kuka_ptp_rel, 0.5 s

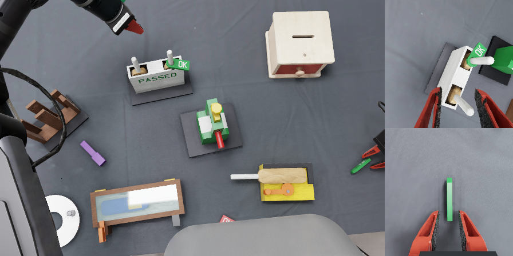R joints 12 100 -65 3 -64 92, 262 -418 33, -16 30 -94, 88 48 0, 28. L joints -45 165 -131 -25 78 29, 598 144 260, -1 -45 -89, -86 -44 24, 31. Camera 211 64 921, 22 -3 -98, -12 -99 0

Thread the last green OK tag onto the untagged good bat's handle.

R: PTP_REL {A1 -1.83, A2 0.66, A3 0.05, A4 -1.37, A5 1.54, A6 0.68}
R: GRIP(27.5)
L: GRIP(31.7)
